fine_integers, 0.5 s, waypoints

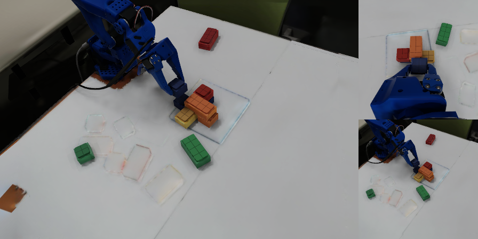R 196 -11 72, 64 0 -77, -6 -100 -4, 30. Camera 515 -321 536, -44 41 -80, 78 62 -11
19639,-1125,7201,-29301,1118,-10668,3046

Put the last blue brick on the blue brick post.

19519,-157,6612,-28790,1850,-10502,0
